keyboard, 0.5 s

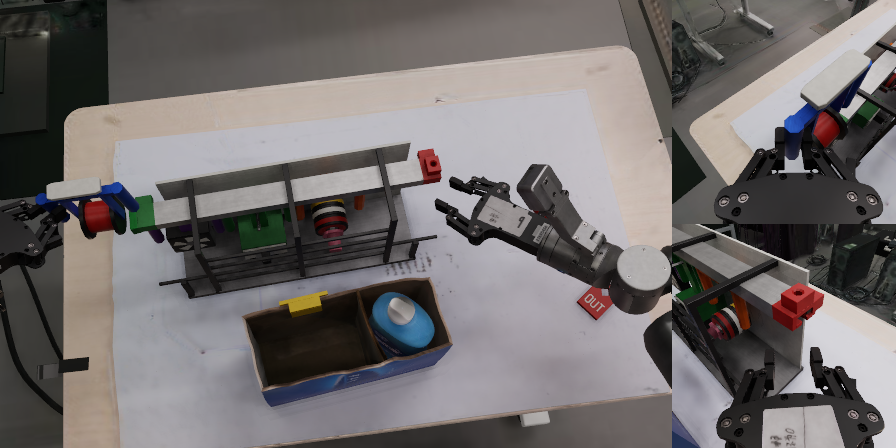R 159 885 375, -80 25 54, 56 0 83, 31. L -337 777 312, 53 38 76, 82 0 -58, 14. Camera 1030, 0 93 36, 100 0 0

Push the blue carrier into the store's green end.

R> d1 f1 L> a30 f101 s2 k1 q1 j1 x14
